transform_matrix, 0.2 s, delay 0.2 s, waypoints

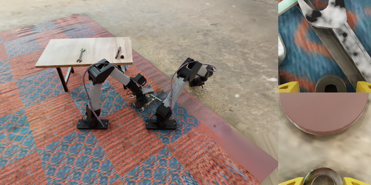R 408 -511 14, 58 14 -80, 23 -97 -1, 29. L 219 -123 20, 13 -50 -85, -97 -24 -1, 44. Camera -741 -84 990, 73 0 -68, 0 -100 0
right matrix: 0.784 0.228 0.577 0.408 0.178 -0.974 0.143 -0.511 0.594 -0.009 -0.804 0.014; gripper: 0.029
left matrix: 0.198 -0.971 0.132 0.219 -0.831 -0.238 -0.504 -0.123 0.521 -0.010 -0.854 0.020; gripper: 0.044

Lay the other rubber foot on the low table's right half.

right matrix: 0.784 0.229 0.577 0.407 0.179 -0.973 0.143 -0.511 0.594 -0.009 -0.804 0.014; gripper: 0.026
left matrix: 0.203 -0.969 0.142 0.217 -0.828 -0.247 -0.503 -0.122 0.522 -0.016 -0.853 0.018
